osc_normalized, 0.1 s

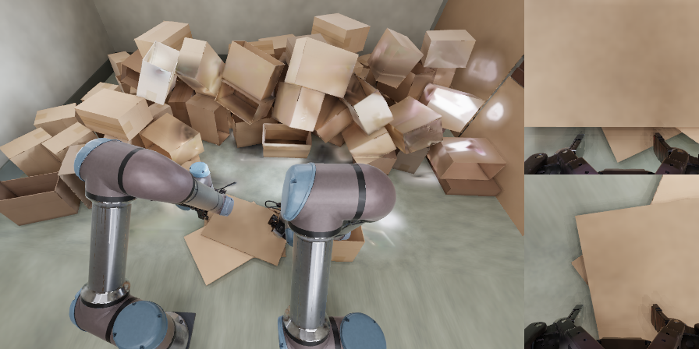R 433 -99 25, 3 10 -99, 53 84 11, 87. L 550 249 15, 0 0 -100, -94 34 0, 88. Camera -116 -35 1074, 66 3 -75, 5 -100 0

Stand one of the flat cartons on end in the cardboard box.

[0.000, 0.000, 0.000, 0.000, 0.000, 0.000, -0.99, -0.001, -0.002, -0.004, 0.000, 0.000, 0.000, -1.00]
